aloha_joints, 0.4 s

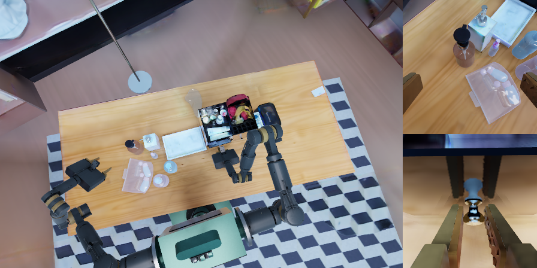R joints 6 88 103 125 11 -75 -11, 399 -253 59, 70 -2 -71, -4 -100 -1, 14. L joints -142 -60 106 -123 -74 109 -6, 472 353 341, 36 -53 -77, -82 -57 0, 72. Camera 227 -75 1475, 21 -7 -98, -31 -95 0
[-2.481, -1.054, 1.855, -2.144, -1.292, 1.904, -0.103, 1.00, 0.104, 1.535, 1.797, 2.184, 0.186, -1.303, -0.188, 0.19]

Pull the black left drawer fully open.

[-2.478, -1.050, 1.847, -2.144, -1.292, 1.903, -0.101, 1.00, 0.081, 1.563, 1.787, 2.245, 0.191, -1.373, -0.148, 0.00]
